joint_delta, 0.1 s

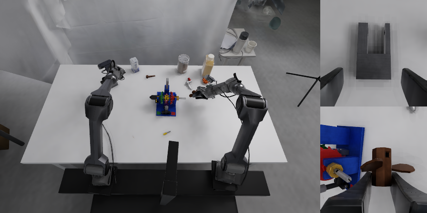R joints 7 123 -78 52 60 -41, 428 -203 68, 18 69 -71, 9 -73 -68, 23. L joints -7 130 -106 28 49 -56, 553 318 73, 44 32 -84, 58 -82 -1, 67. Camera -173 38 927, 52 -2 -85, -1 -100 2

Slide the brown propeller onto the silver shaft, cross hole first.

R509494499473499411477 L499504497500501499499
